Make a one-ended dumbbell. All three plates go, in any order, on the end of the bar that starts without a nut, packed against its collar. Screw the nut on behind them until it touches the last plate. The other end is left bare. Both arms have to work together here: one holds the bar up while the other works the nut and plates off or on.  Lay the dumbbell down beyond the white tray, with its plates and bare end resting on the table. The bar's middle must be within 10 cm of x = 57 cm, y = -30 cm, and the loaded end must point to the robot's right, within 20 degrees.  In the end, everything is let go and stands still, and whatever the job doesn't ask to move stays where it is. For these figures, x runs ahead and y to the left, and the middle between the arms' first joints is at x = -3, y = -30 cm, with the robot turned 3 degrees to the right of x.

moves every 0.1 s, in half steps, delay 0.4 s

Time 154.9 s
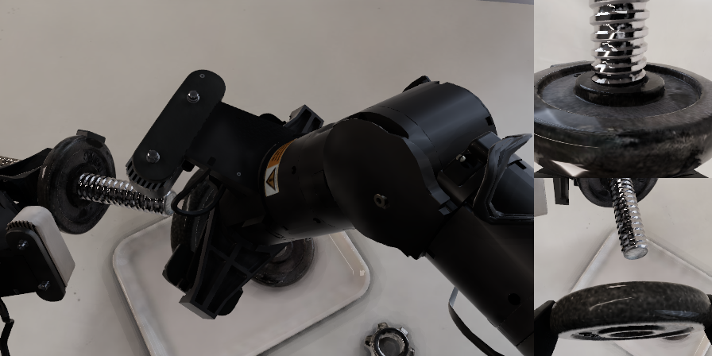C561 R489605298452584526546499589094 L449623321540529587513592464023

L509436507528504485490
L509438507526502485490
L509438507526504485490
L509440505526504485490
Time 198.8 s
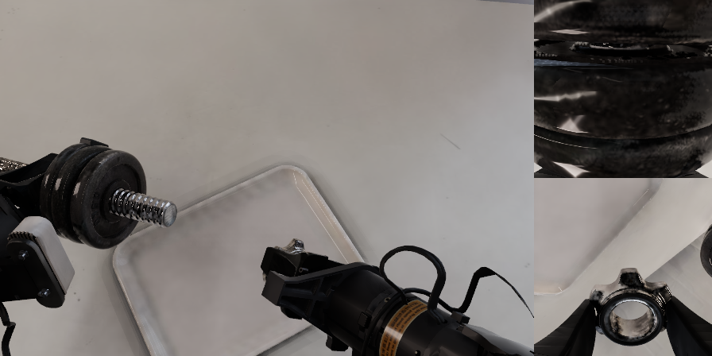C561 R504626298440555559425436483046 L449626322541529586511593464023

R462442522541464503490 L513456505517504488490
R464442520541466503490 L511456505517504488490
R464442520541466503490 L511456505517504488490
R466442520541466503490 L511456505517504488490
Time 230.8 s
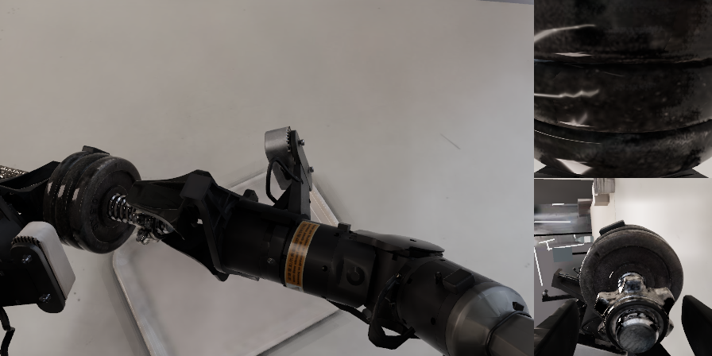C561 R474619306410524537524597496068 L448629321541533585509592461023

L513438509522504481490
L515436508522504481490
L515436508522504481490
L515436508522504481490
L513438509522504481490
L515438508522504481490
R500500500543490485500 L515436508522504481490
R500500500587480468500 L515436508522504481490
R500500500618472454500 L513438509522504481490
R500498500627468451500 L513438509522504481490
R500500500629468451500 L515436508522504481490
R500500500631468449500 L515436508522504481490
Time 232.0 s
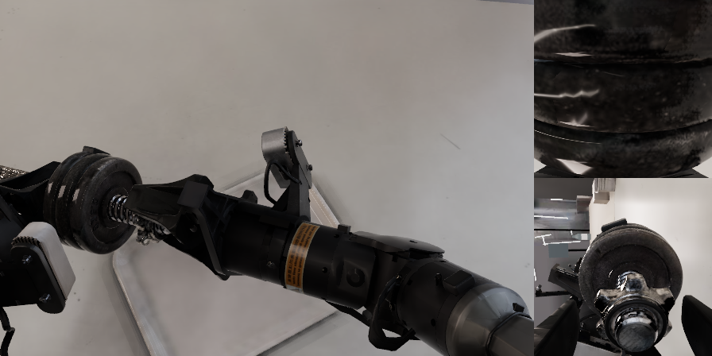C561 R474619306410524537532593516068 L448629321541533585508592461023

R498500502631468451500 L515438508522504481490
R500502502631468449500 L513436511522502481490
R500502502631468449500 L513436511522502481490
R500502502631468449500 L513438511522502481490
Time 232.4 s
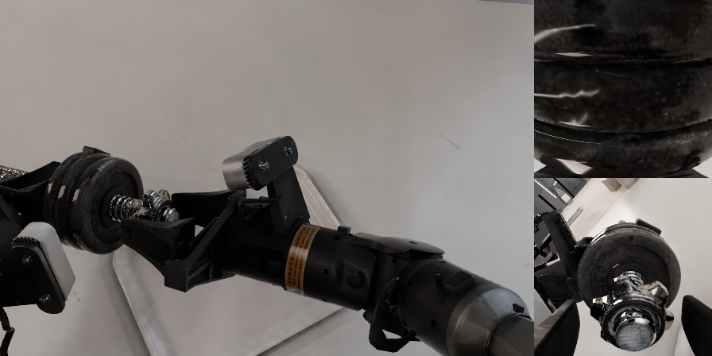C561 R474619306410524536543546578068 L448629321541533585508592461023

R500504504629470449500 L513438509522504481490
R500504504629470449500 L513436509522504481490
R501504506629470449500 L515436508522504481490
R501504506629470449500 L515438508522504481490
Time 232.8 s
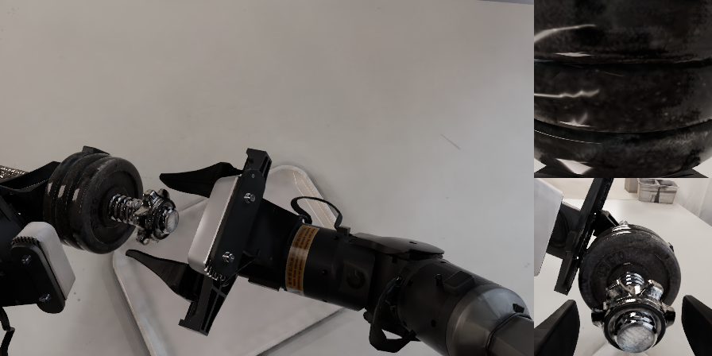C561 R473619305409523535527468591068 L448629321540533585509592461023

R501504506629470451500 L515438508522504481490
R501502508629472451500 L513436509522504481490
R501502508629472451500 L513436509522504481490
R501502508627472451500 L515438508522504481490
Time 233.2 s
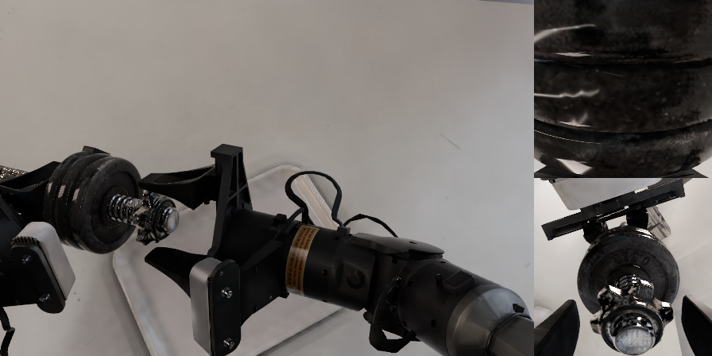C561 R473619305409523535494410544068 L448629321541533585509592461023

R503502510627472451500 L515438508522504481490
R503502508627472451500 L515436510522504481490
R501502510541494485468 L513436511524502481490
R501500510454514519468 L513438509522502481490
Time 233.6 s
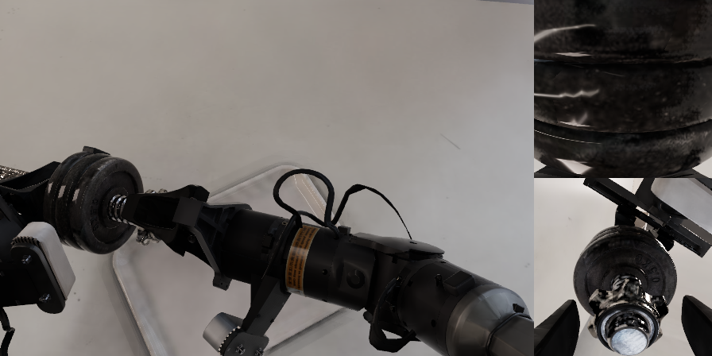C561 R473619305409524534465412468068 L448629321541533585509592461023

R501500508390528543482 L513436511524502481490
R496498504369532553492 L513438511522504483490
R496500504365534556492 L513438509522504483490
R499500506363534556492 L511438509522502481490
